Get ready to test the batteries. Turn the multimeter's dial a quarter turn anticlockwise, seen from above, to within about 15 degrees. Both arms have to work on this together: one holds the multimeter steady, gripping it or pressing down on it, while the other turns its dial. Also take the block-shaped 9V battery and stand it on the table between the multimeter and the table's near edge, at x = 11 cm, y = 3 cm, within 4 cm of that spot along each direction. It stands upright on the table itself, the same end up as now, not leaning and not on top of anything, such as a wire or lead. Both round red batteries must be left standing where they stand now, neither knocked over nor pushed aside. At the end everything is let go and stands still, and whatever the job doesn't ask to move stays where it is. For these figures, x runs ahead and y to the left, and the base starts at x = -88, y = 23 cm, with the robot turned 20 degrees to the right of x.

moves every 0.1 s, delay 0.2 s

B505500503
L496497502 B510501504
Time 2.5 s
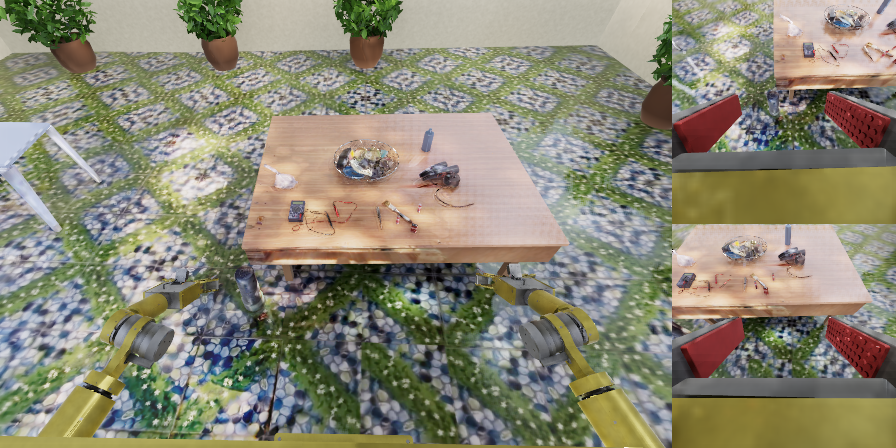C549 R612698374505567574600498495084e610641232 L400702376502569572600500498085e390641236 E500550

L496497502 B515502505
L498498501 B518502505
L498498501 B519503506
L498498501 B519503506
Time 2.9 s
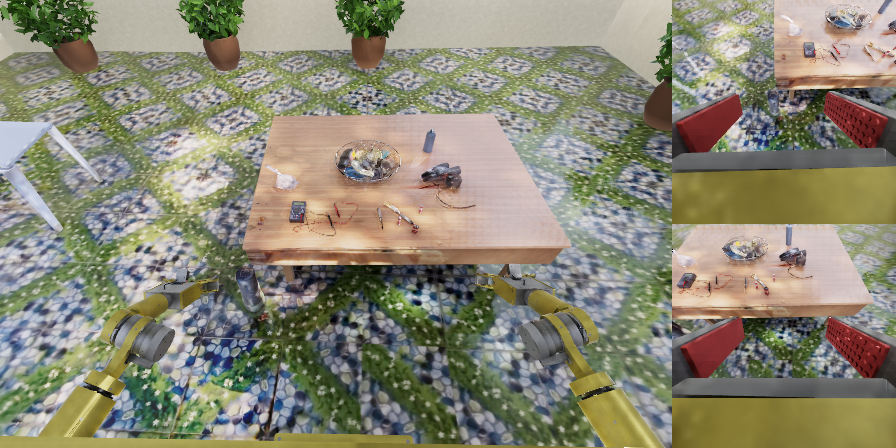C549 R612698374505567574600498495084e610641232 L401702376502570572600500498084e390641236 E500550

L498498501 B519503506
B519503506
B519504506
B519504506
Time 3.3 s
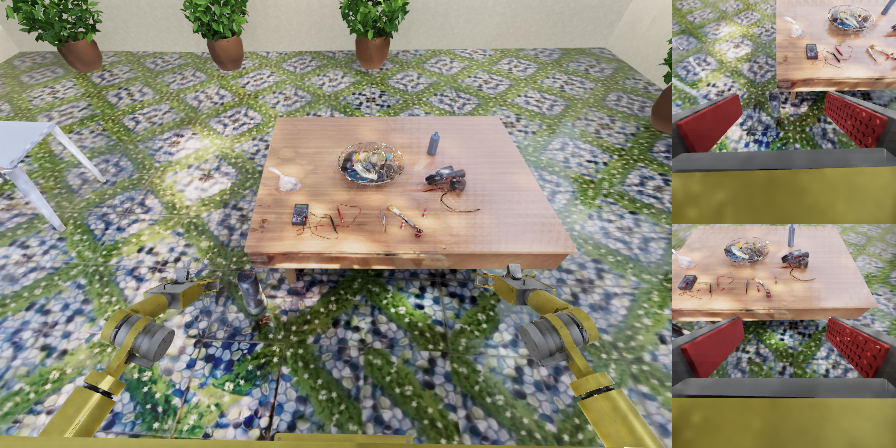C549 R612698374505567574600498495084e610641232 L400702376502570572600500498084e390641236 E500550

B519504506
B519503506
B519503506
B519503506
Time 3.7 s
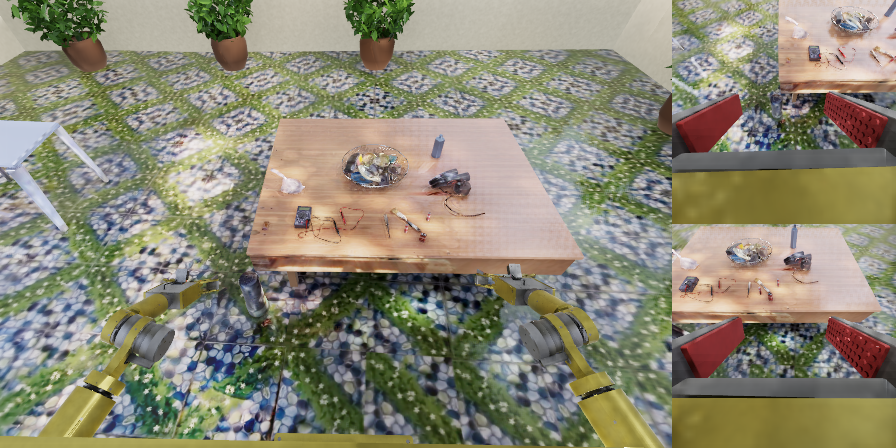C549 R612698374505567574600498495084e610641232 L400702376502570572600500498084e390641236 E500550

B519504506
B519504506
B519504506
B519503506
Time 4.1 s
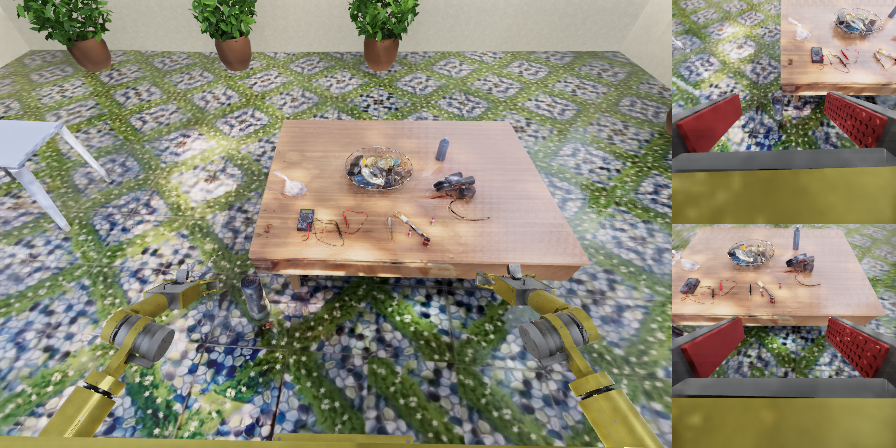C549 R612698374505567574600498495084e610641232 L400702376502570572600500498084e390641236 E500550

B519503506
B518503506
B519503506
B519504506
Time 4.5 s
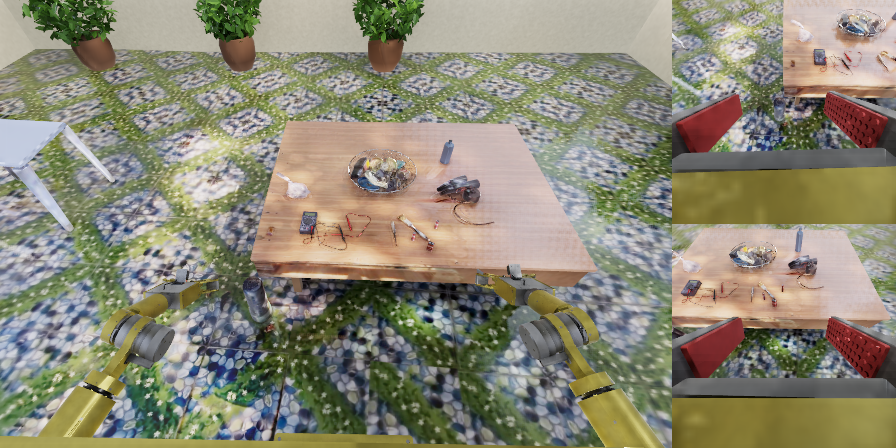C549 R612698374505567574600498495084e610641232 L400702376502570572600500498084e390641236 E500550

B519504506
B519504506
B519503506
B519503507
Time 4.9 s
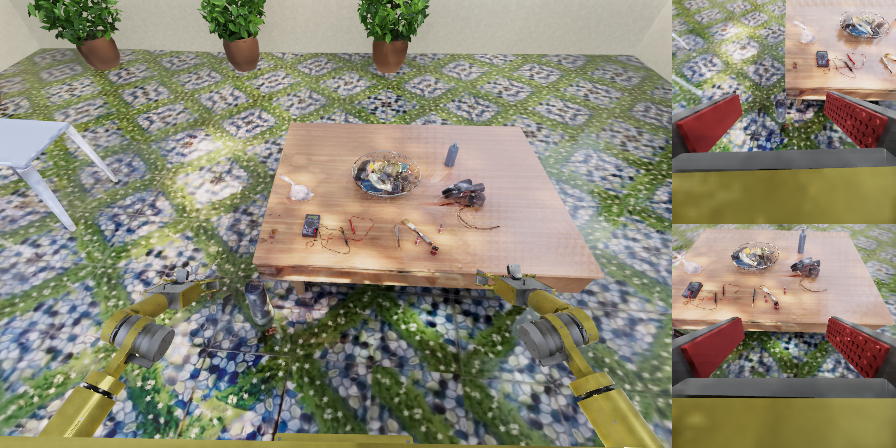C549 R612698374505567574600498495084e610641232 L400702376502570572600500498084e390641236 E500550

B519503507
B519503506
B519504506
B518504506
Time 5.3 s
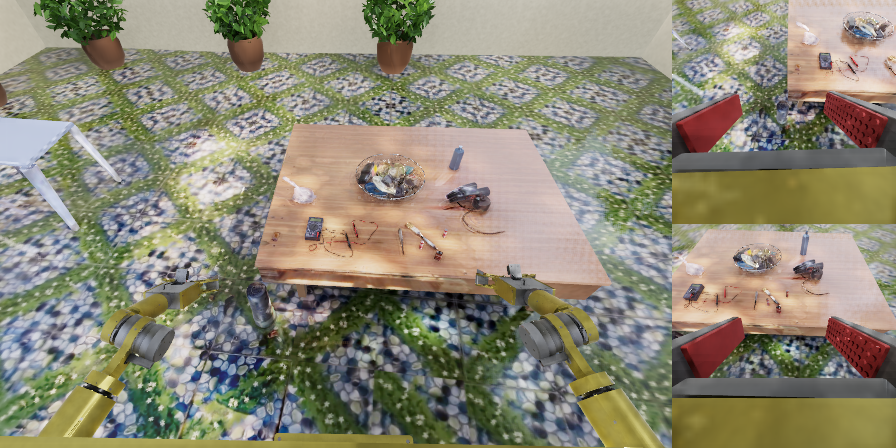C549 R612698374505567574600498495084e610641232 L400702376502570572600500498084e390641236 E500550

B518504506
B518503506
B519503506
B519503506
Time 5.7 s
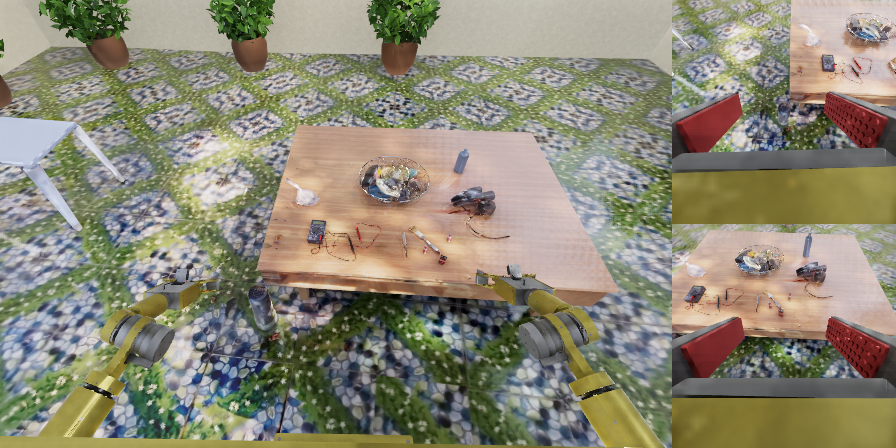C549 R612698374505567574600498495084e610641232 L400702376502570572600500498084e390641236 E500550

B519503506
B519503506
B519503506
B519504506
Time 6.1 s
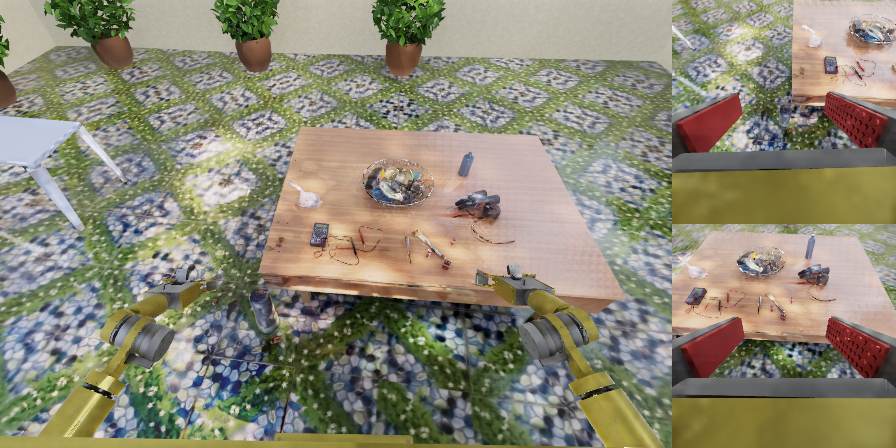C549 R612698374505567574600498495084e610641232 L400702376502570572600500498084e390641236 E500550

B519504506
B519504507
B519503506
B519503506
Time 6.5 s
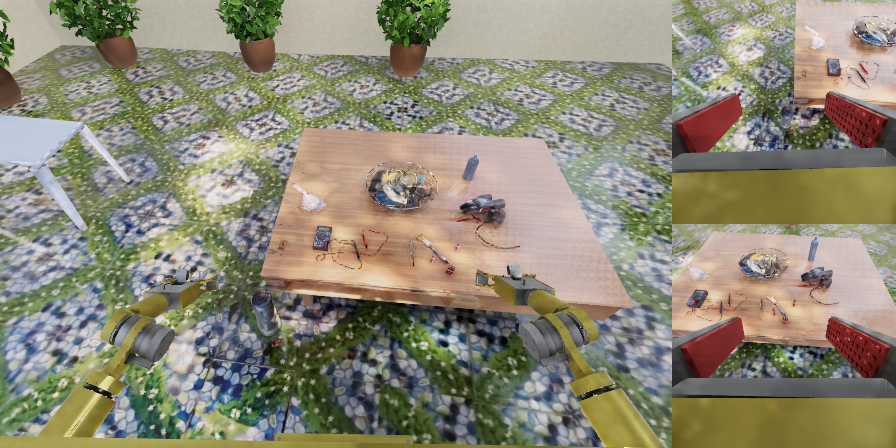C549 R612698374505567574600498495084e610641232 L400702376502570572600500498084e390641236 E500550

B519503506
B519503506
B519503506
B519503506
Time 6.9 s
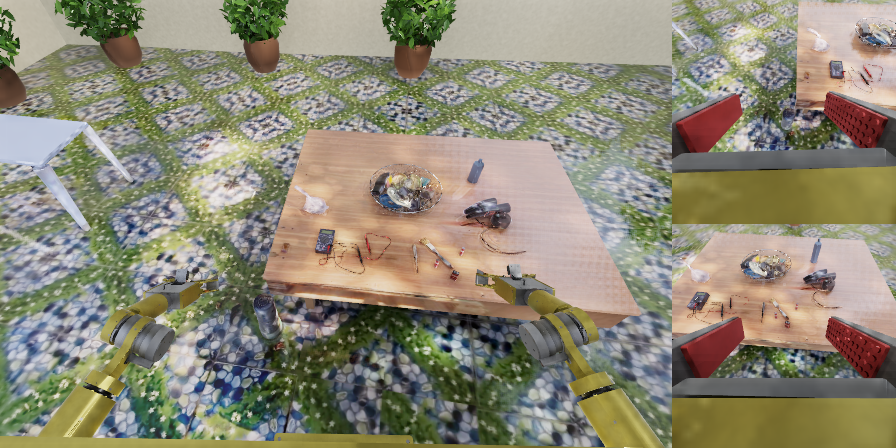C549 R612698374505567574600498495084e610641232 L400702376502570572600500498084e390641236 E500550

B519504507
B519504507
B519504506
B519503506
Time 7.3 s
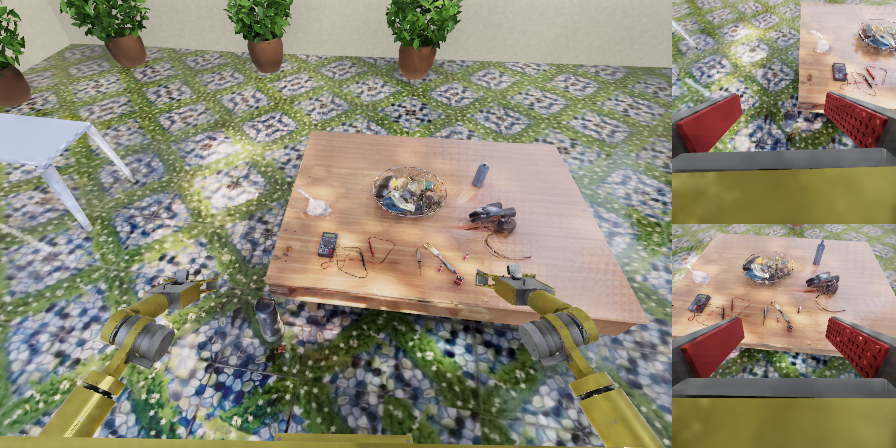C549 R612698374505567574600498495084e610641232 L400702376502570572600500498084e390641236 E500550

B519503506
B519503506
B519503506
B519503506
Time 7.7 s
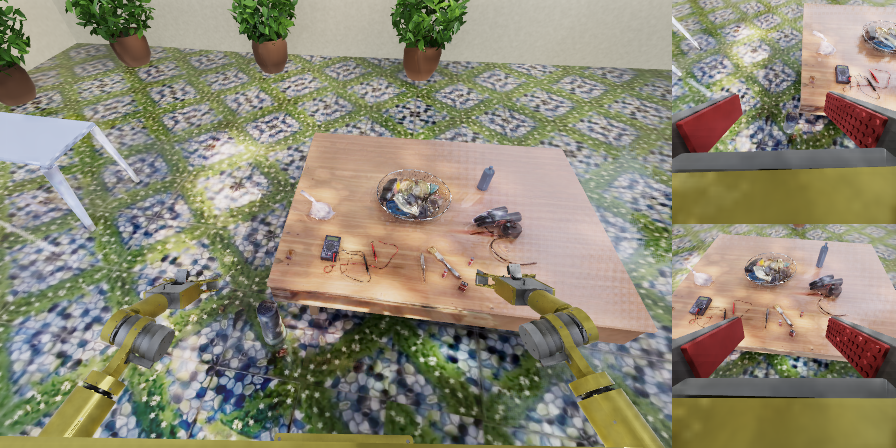C549 R612698374505567574600498495084e610641232 L400702376502570572600500498084e390641236 E500550

B519503506
B519503506
B519504506
B519504506
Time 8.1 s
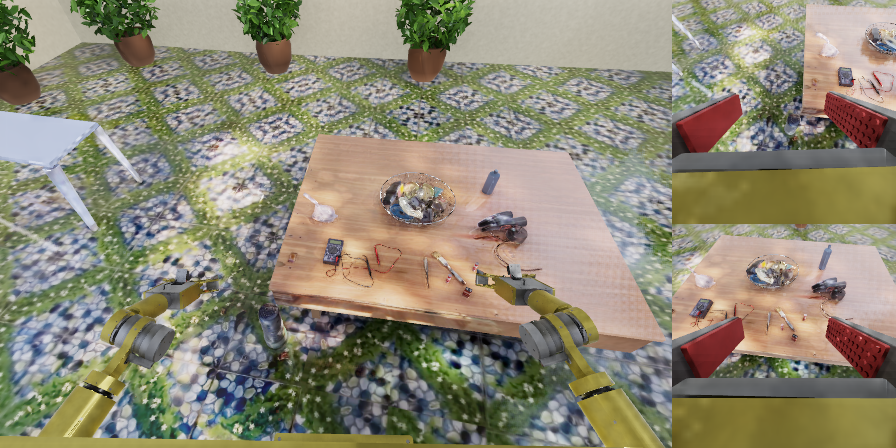C549 R612698374505567574600498495084e610641232 L400702376502570572600500498084e390641236 E500550

B519504506
B519503507
B519503506
B519503506
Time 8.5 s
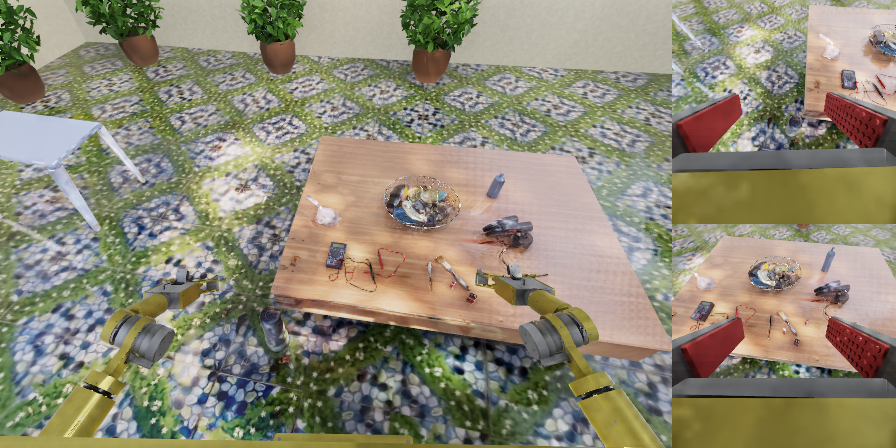C549 R612698374505567574600498495084e610641232 L400702376502570572600500498084e390641236 E500550

B519503506
B519503506
B519503506
B519503506
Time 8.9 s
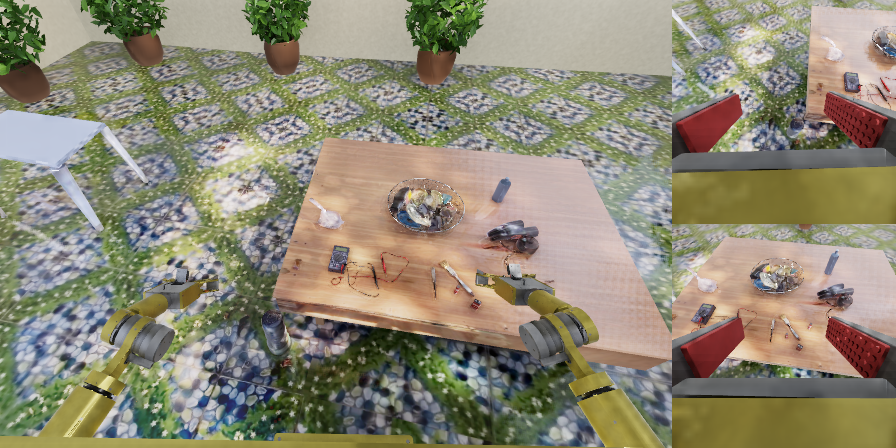C549 R612698374505567574600498495084e610641232 L400702376502570572600500498084e390641236 E500550

B519504506
B519504506
B519504507
B519503506
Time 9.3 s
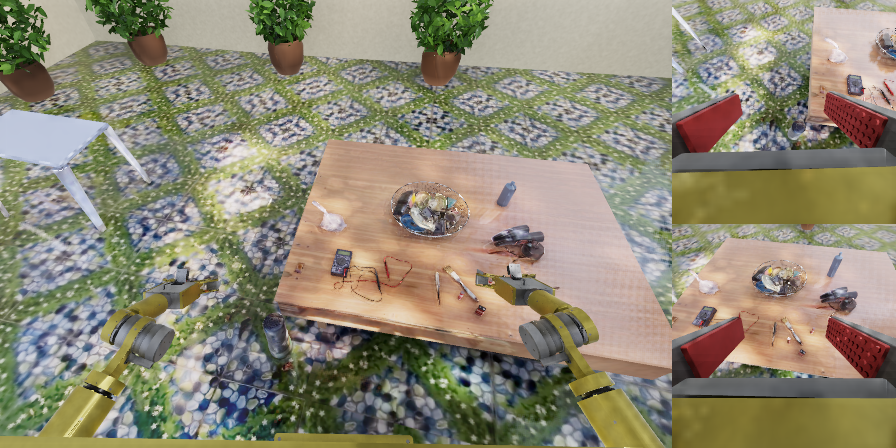C549 R612698374505567574600498495084e610641232 L400702376502570572600500498084e390641236 E500550

B519503506
B519503506
B519503506
B519503506
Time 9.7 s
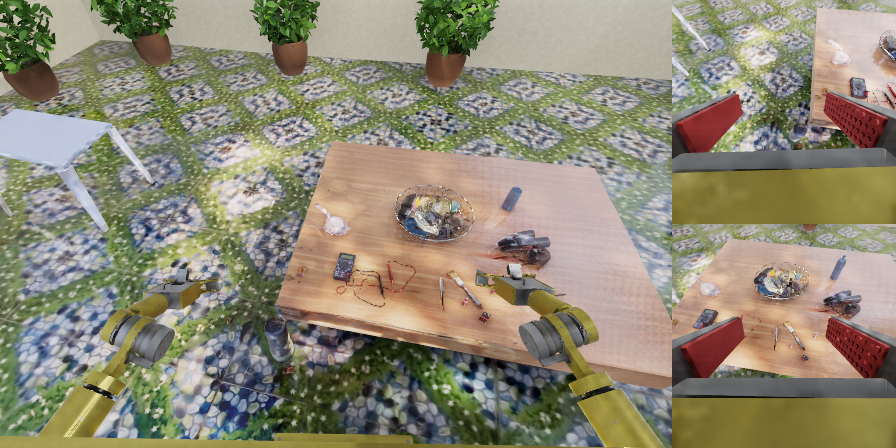C549 R612698374505567574600498495084e610641232 L400702376502570572600500498084e390641236 E500550

B519503506
B519503507
B519503507
B519503506
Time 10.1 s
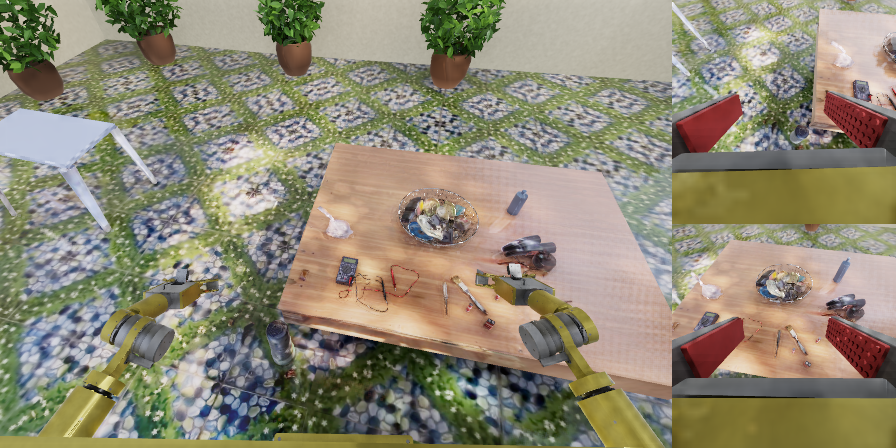C549 R612698374505567574600498495084e610641232 L400702376502570572600500498084e390641236 E500550

B519503506
B519503506
B519504506
B519504506
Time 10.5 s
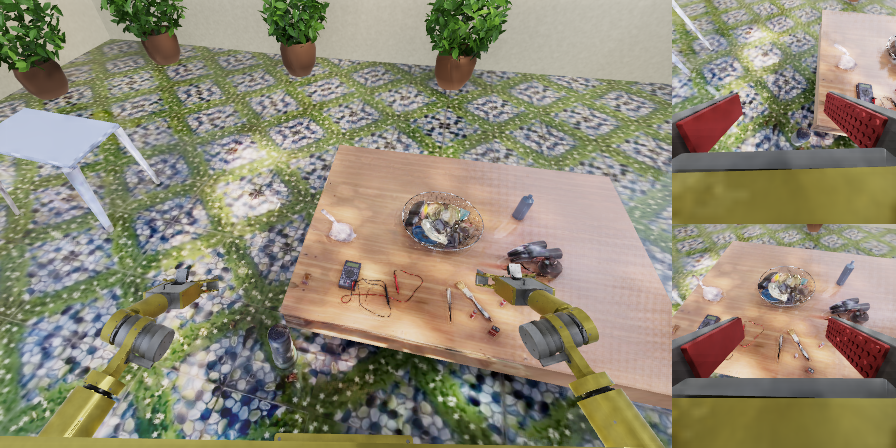C549 R612698374505567574600498495084e610641232 L400702376502570572600500498084e390641236 E500550

B519504506
B519503506
B519503506
B519503506
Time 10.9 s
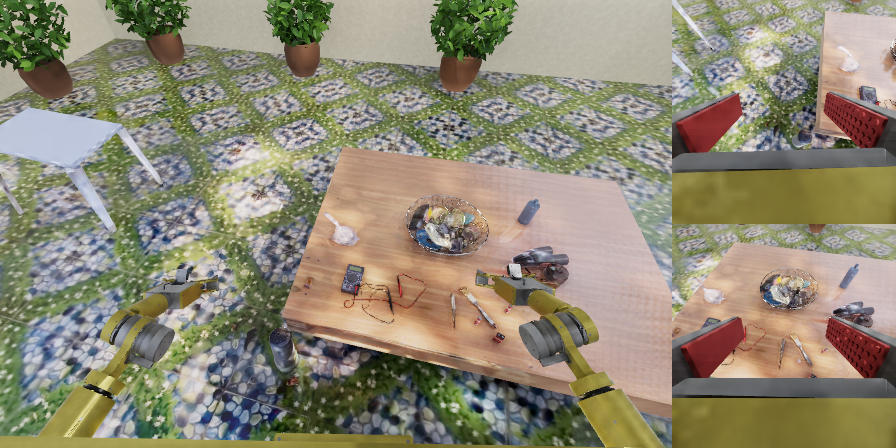C549 R612698374505567574600498495084e610641232 L400702376502570572600500498084e390641236 E500550

B519503506
B519503506
B519503507
B519503506
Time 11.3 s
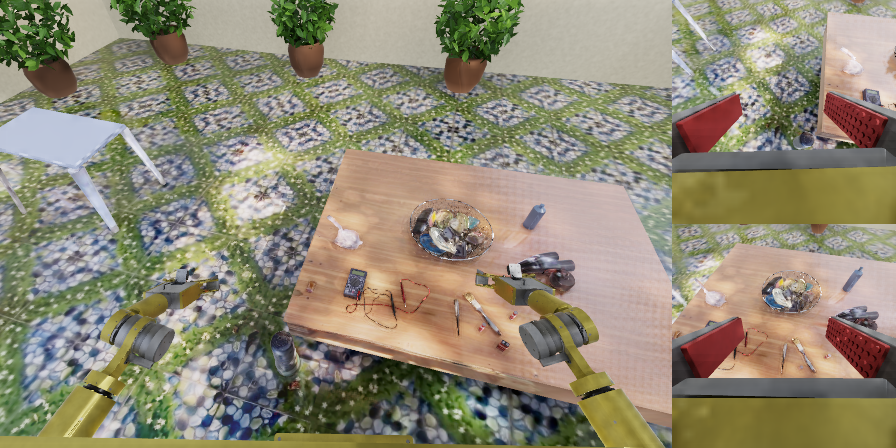C549 R612698374505567574600498495084e610641232 L400702376502570572600500498084e390641236 E500550

B519503506
B519503506
B519503506
B519503506
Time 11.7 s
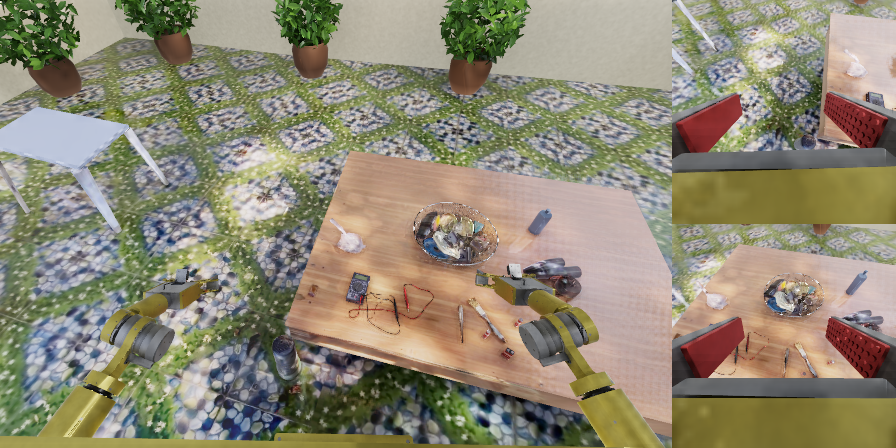C549 R612698374505567574600498495084e610641232 L400702376502570572600500498084e390641236 E500550

B519503506
B519503506
B519503507
B519504507
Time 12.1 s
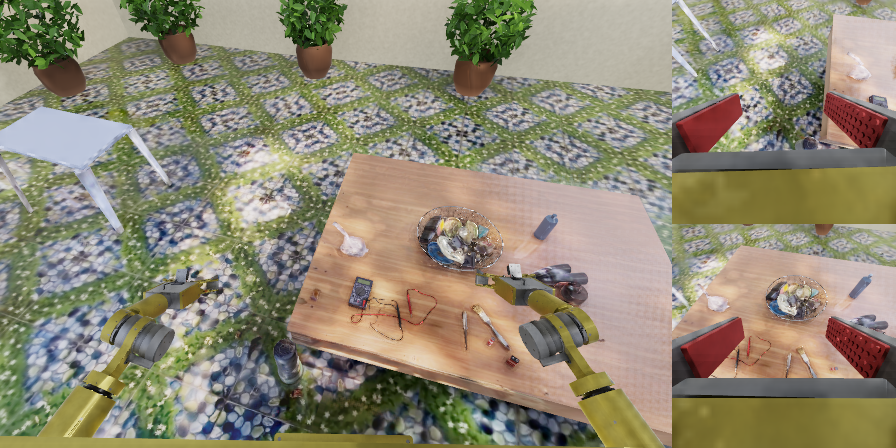C549 R612698374505567574600498495084e610641232 L400702376502570572600500498084e390641236 E500550

B519504506
B519504506
B519503506
B519503506
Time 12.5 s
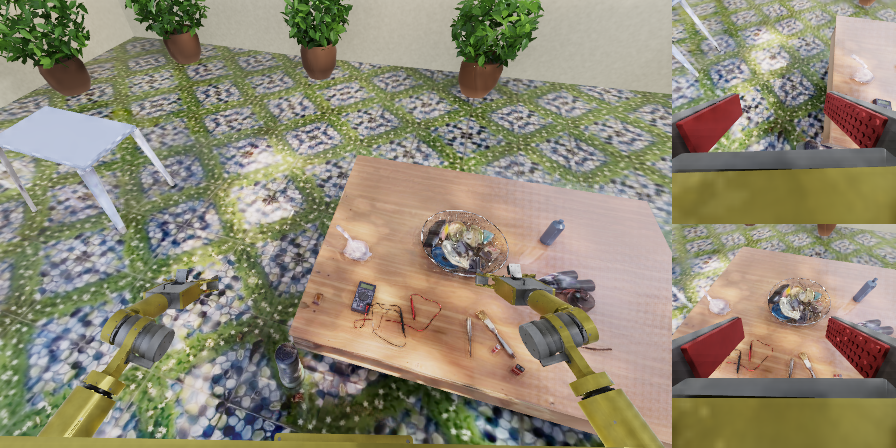C549 R612698374505567574600498495084e610641232 L400702376502570572600500498084e390641236 E500550

B519503506
B519503506
B519503506
B519503506
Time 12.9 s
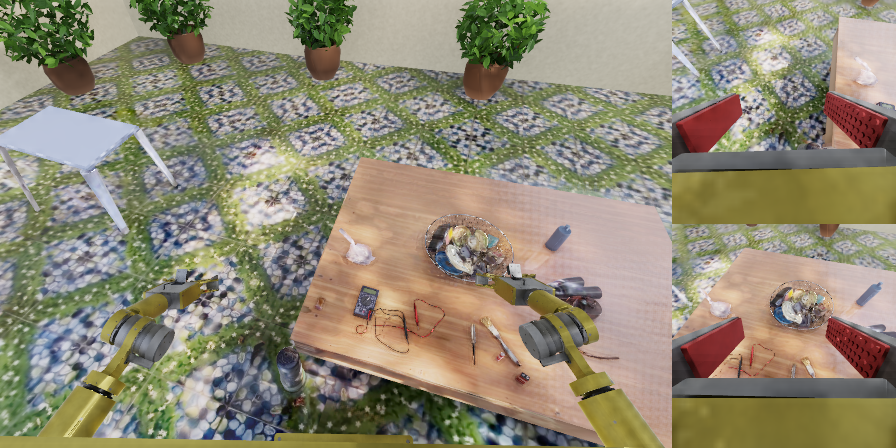C549 R612698374505567574600498495084e610641232 L400702376502570572600500498084e390641236 E500550

B519503506
B519503506
B519503507
B519503507
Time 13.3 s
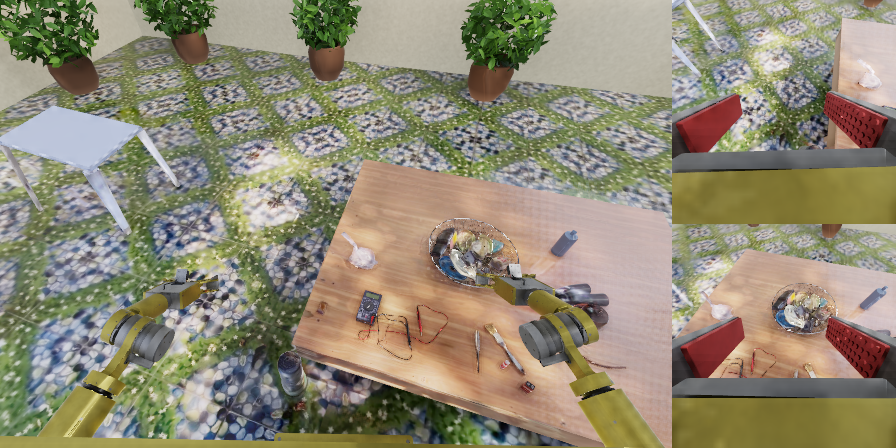C549 R612698374505567574600498495084e610641232 L400702376502570572600500498084e390641236 E500550

B519503506
B519503506
B519503506
B519503506
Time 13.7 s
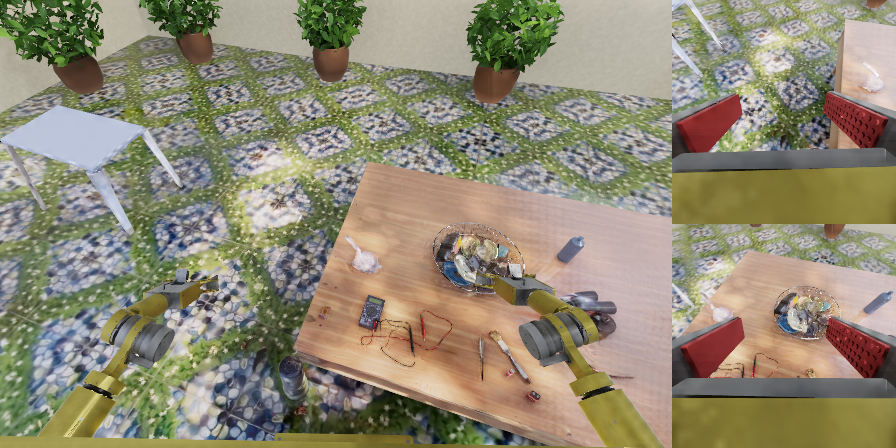C549 R612698374505567574600498495084e610641232 L400702376502570572600500498084e390641236 E500550

B520503506
B520503506
B520503506
B519503506
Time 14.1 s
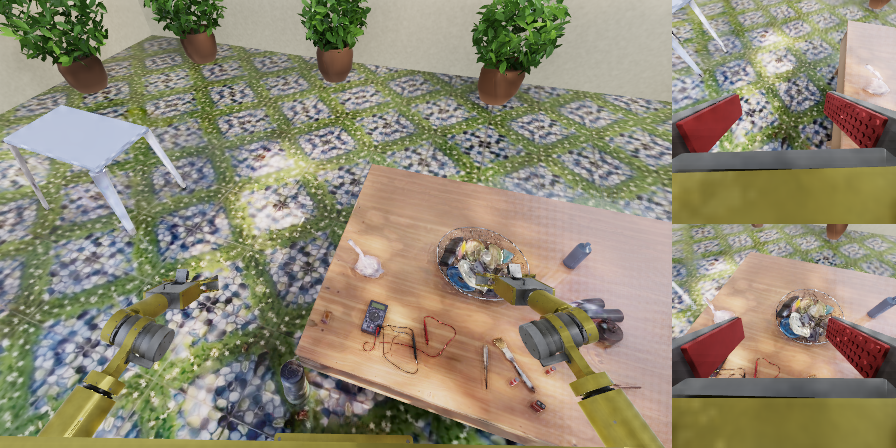C549 R612698374505567574600498495084e610641232 L400702376502570572600500498084e390641236 E500550

B519503506
B519503507
B519503506
B519503506
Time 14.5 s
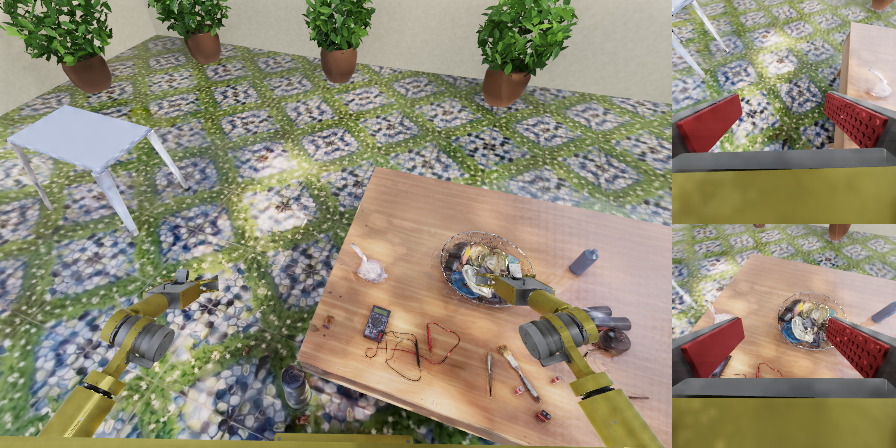C549 R612698374505567574600498495084e610641232 L400702376502570572600500498084e390641236 E500550

B519503506
B519503507
B519503506
B519503506
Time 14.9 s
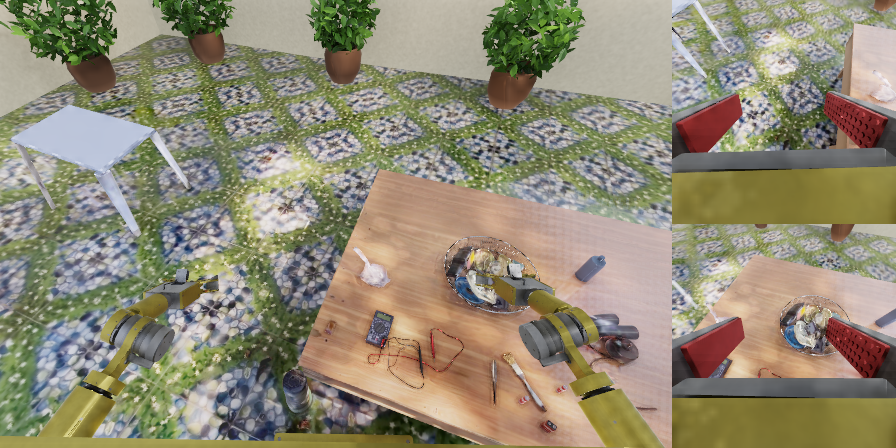C549 R612698374505567574600498495084e610641232 L400702376502570572600500498084e390641236 E500550

B519503506
B519503506
B519503506
B519503506
